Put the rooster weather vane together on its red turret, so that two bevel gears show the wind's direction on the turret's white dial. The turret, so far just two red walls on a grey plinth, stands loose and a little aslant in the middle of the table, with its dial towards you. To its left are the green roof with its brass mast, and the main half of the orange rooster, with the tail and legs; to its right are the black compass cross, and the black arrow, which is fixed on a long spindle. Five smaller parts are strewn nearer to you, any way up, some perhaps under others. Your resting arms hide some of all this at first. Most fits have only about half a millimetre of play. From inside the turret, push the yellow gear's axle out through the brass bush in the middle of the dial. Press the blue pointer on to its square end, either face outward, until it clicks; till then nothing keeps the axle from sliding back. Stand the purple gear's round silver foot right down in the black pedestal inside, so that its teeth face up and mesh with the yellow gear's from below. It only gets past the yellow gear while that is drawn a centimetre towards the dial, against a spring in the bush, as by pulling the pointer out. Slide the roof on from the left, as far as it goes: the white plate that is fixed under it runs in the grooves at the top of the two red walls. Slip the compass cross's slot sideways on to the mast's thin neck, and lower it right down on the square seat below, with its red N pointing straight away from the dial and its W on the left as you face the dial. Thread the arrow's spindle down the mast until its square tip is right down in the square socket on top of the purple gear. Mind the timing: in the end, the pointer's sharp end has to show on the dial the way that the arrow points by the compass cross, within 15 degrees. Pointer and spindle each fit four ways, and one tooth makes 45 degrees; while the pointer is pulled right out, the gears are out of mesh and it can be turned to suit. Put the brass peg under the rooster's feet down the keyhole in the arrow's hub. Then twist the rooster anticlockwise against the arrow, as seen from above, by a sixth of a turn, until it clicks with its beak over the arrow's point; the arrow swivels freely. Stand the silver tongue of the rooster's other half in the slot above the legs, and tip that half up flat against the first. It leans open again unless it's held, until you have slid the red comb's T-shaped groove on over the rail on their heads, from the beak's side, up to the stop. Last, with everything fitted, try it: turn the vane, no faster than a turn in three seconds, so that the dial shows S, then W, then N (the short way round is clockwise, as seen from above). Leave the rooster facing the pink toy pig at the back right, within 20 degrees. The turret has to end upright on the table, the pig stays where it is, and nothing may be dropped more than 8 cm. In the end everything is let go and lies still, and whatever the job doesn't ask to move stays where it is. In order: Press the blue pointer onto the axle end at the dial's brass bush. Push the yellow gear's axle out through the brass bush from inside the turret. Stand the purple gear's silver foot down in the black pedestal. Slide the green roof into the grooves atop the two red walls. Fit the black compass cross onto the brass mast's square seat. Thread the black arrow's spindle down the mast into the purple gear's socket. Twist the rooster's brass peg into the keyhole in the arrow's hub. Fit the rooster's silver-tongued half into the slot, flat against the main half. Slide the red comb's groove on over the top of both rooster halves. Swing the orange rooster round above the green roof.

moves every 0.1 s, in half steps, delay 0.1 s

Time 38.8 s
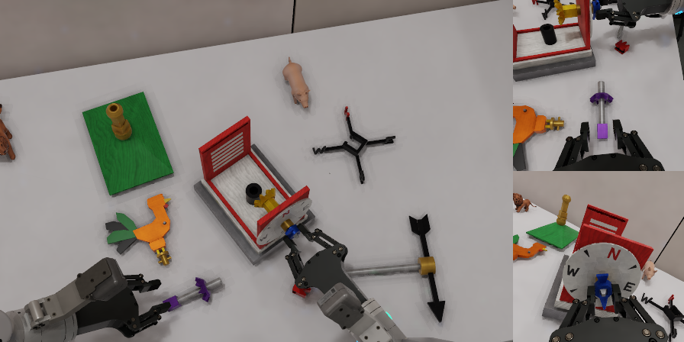C567 R512742329440502580573461556020e604681262 L463752304576556533541499409031e398674214

L495502493506506503500
hold
hold
hold
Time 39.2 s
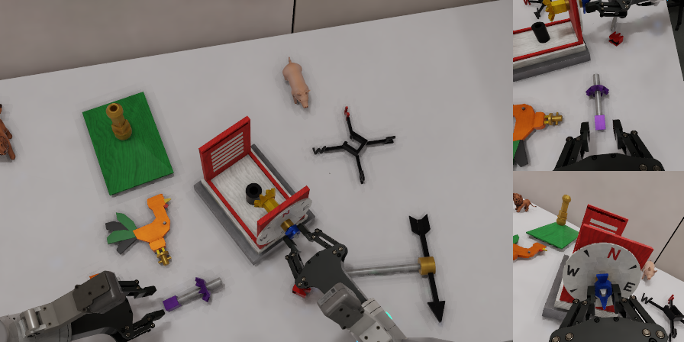C567 R512742329440502580573461556020e604681262 L462752304576556533539501408031e398674213

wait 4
L500510500
L500520500
L502540500
L504556501500498502500
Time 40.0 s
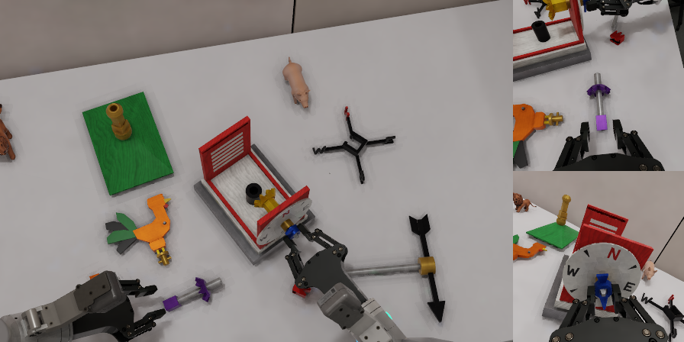C567 R512742329440502580573461556020e604681262 L462755305576555533539501408031e400676215

L512550500
L518536501
L517522505
L515518505
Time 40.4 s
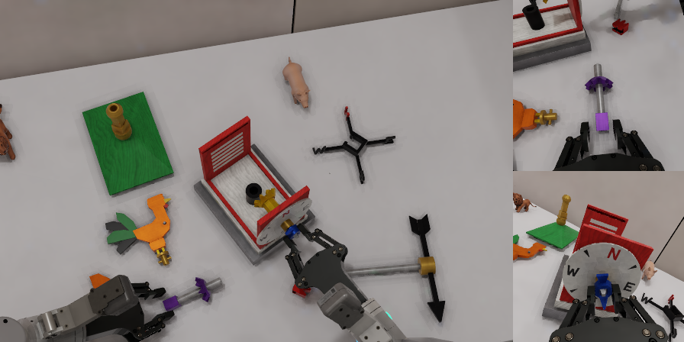C567 R512742329440502580573461556020e604681262 L465762306576556534540501408031e403680217

L510510502500500500470
L504504499500500500469
L500504498500500500482
L500504498500500500485
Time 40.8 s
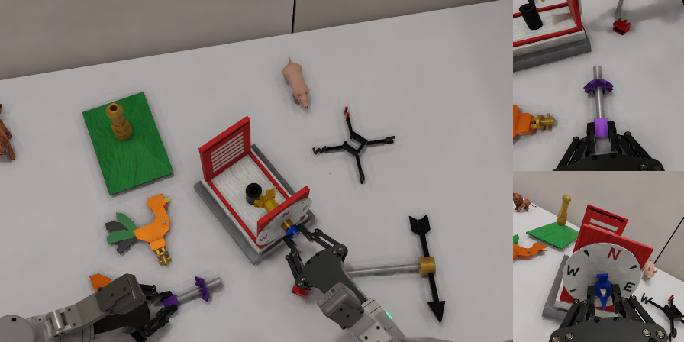C567 R512742329440502580573461556020e604681262 L466763306576556534540501408016e404681218

L501504496500500500485
L499504496500500500485
L499504496
L499504496
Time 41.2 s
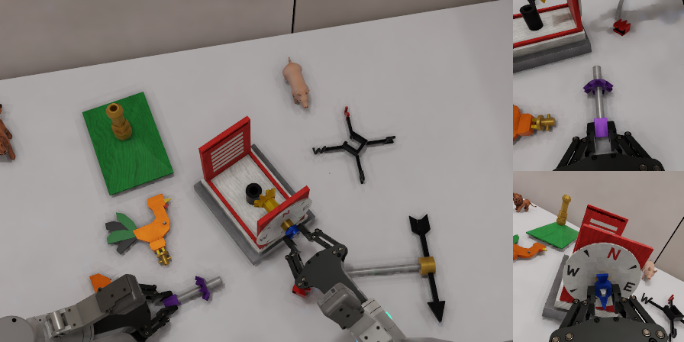C567 R512742329440502580573461556020e604681262 L467763306576555534540502408016e404681218

L499502496
L498502498
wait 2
L498488498
L498474498
L503446507505506505490
L509426518510512510490
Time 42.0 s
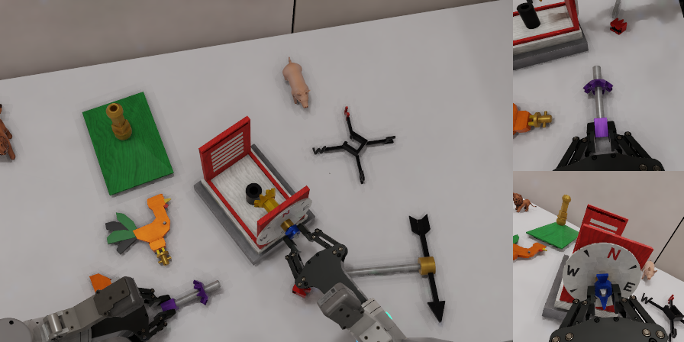C567 R512742329440502580573461556020e604681262 L466760305575558532539502408016e402678217

L515432529523522520490
L520446536531532530490
L526454539537538535490
L527456541538540537490
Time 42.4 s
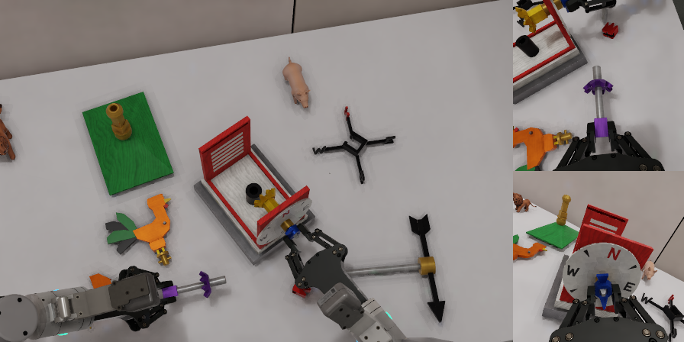C567 R512742329440502580573461556020e604681262 L468752310568568529515525404016e400673220

L532456540538542537490
L532454540538542539490
L532454540538542539490
L532456540538542539490
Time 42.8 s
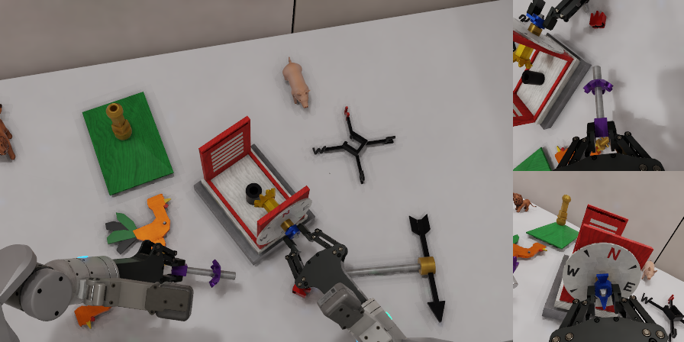C567 R512742329440502580573461556020e604681262 L472745318551580530470550418016e402669229

L532456538538542537490
L534456536538542537490
L533458534536542539490
L535458534536544539490
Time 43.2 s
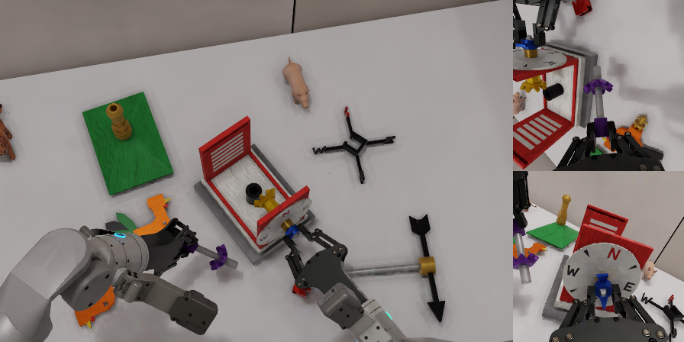C567 R512742329440502580573461556020e604681262 L476739325536585539433553447016e404665236

L532460536538544539490
L531460534537542541490
L533460532535542541490
L535460533536544539490
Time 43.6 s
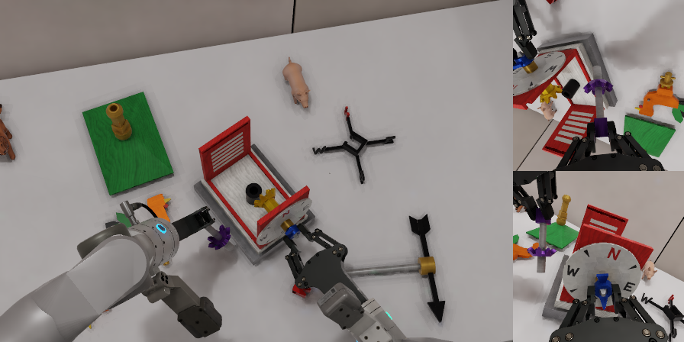C567 R512742329440502580573461556020e604681262 L480732333523582553408536485016e408661242

L531462532536542539490e518488525
L531464532534542540490
L539470531530538536490
L541472534527532529490
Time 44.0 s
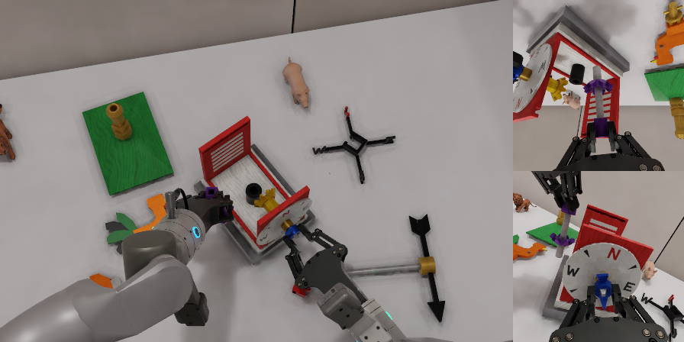C567 R512742329440502580573461556020e604681262 L485727339518574565402511515016e412659247

L550488537515520517490
L562498541507510507490
L555500534504504503490
L541500523
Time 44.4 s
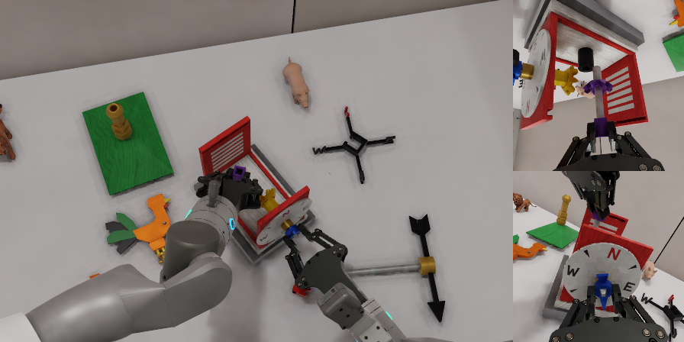C567 R512742329440502580573461556020e604681262 L495727346518571569403501524016e419659253

L520498514
L511496504
L506494501
L506494501
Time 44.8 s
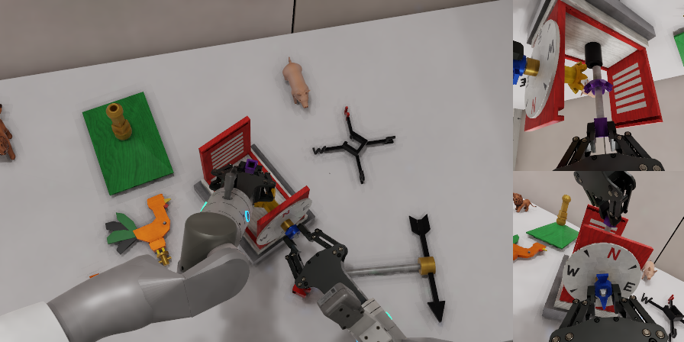C567 R512742329440502580573461556020e604681262 L497727347517571569403501524016e422660255

L506494501
L506494501
L506494501
L504494501
L502496500
hold
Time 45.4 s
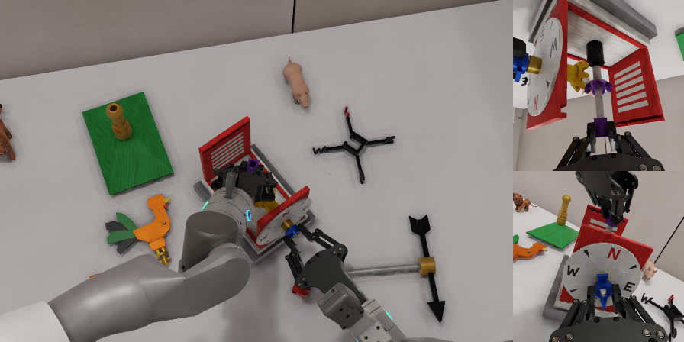C567 R512742329440502580573461556020e604681262 L497727348518570569403501524016e422660255

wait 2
L500502498
L499506496502502500490
L497510495
L495516495
L498514498
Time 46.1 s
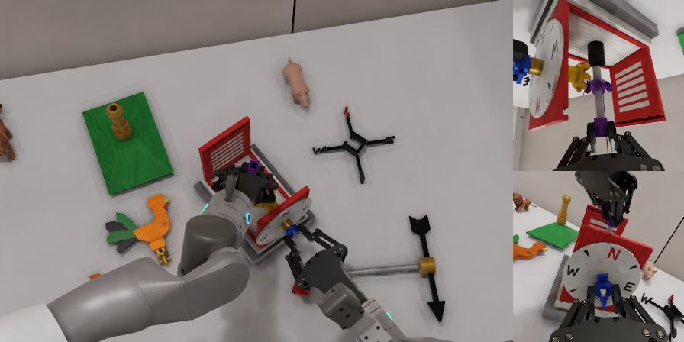C567 R512742329440502580573461556020e604681262 L497728347519570569403501525016e422660255

L498514500
L498516500
L498516500
L500514498
